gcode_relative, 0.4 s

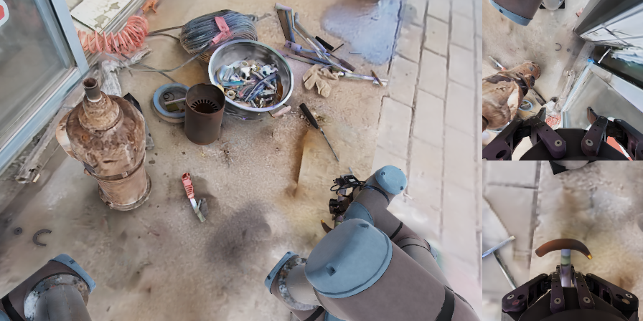R 318 -507 35, 0 0 -100, 33 94 0, 24. L 371 436 414, 47 0 -88, 3 100 1, 88. Camera 3 4 999, 46 -17 -87, -4 -98 17

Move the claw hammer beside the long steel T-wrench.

T1 G91 G1 X0.4 Y-0.1 Z-4.4 A0.0 B0.0 C0.0 S45.7
